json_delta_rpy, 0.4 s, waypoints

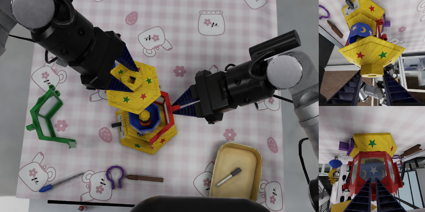R 340 -17 113, -17 75 -64, -97 -22 0, 11. L 379 81 218, -23 -55 -80, 95 -29 -7, 42. Camera 162 15 968, 21 1 -98, 3 -100 0

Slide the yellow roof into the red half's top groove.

{"right": {"position": {"x": 0.0, "y": -0.1, "z": 0.0}, "grip": 0.00}, "left": {"position": {"x": -40.3, "y": 4.6, "z": -23.6}, "rotation": {"roll": -1.7, "pitch": -1.7, "yaw": -0.6}, "grip": 0.00}}
